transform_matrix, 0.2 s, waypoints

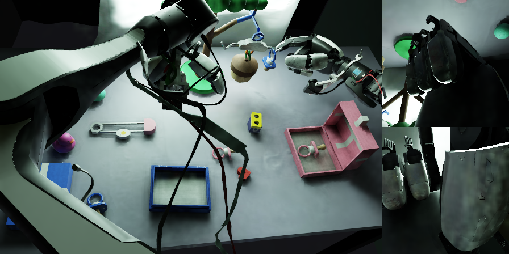R 592 -154 134, 5 100 9, -95 2 32, 53, tips 13 111 79, 13 32 85, 21 74 13, 40 72 5, 56 71 -7. L 455 88 146, 7 -76 -65, 47 60 -65, 86, tips 20 -126 81, 23 -14 84, 20 -73 15, 36 -72 4, 53 -71 -8. Camera -5 209 702, 54 -14 -83, -9 -99 11
right matrix: -0.315 -0.948 0.048 0.592 0.098 0.018 0.995 -0.154 -0.944 0.319 0.087 0.134; gripper: 0.053; thumb: 0.013 0.111 0.079; index: 0.013 0.032 0.085; middle: 0.021 0.074 0.013; ring: 0.040 0.072 0.005; little: 0.056 0.071 -0.007
left matrix: -0.880 0.469 0.070 0.455 0.258 0.597 -0.759 0.088 -0.398 -0.650 -0.647 0.146; gripper: 0.086; thumb: 0.020 -0.126 0.081; index: 0.023 -0.014 0.084; middle: 0.020 -0.073 0.015; ring: 0.036 -0.072 0.004; little: 0.053 -0.071 -0.008

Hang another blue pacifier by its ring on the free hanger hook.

right matrix: -0.313 -0.948 0.051 0.587 0.092 0.023 0.995 -0.200 -0.945 0.316 0.080 0.132; gripper: 0.060; thumb: 0.013 0.110 0.079
left matrix: -0.738 0.667 0.099 0.436 0.440 0.587 -0.680 0.100 -0.512 -0.458 -0.727 0.146; gripper: 0.054; thumb: 0.023 -0.111 0.081; index: 0.026 -0.027 0.084
